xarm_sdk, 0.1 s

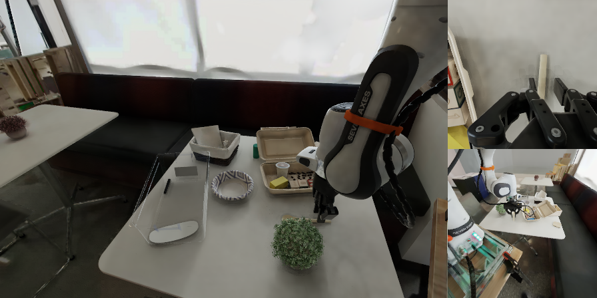R 365 -48 32, 0 0 -100, -59 81 0, 32. Camera 281 454 580, 55 -62 -56, -78 -63 -6
arm.set_servo_cartesian([364.8, -47.8, 31.9, -179.8, -0.1, -143.6])
arm.set_gripper_position(308)

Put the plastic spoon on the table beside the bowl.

arm.set_servo_cartesian([363.8, -48.5, 25.3, -179.8, -0.1, -143.3])
arm.set_gripper_position(310)
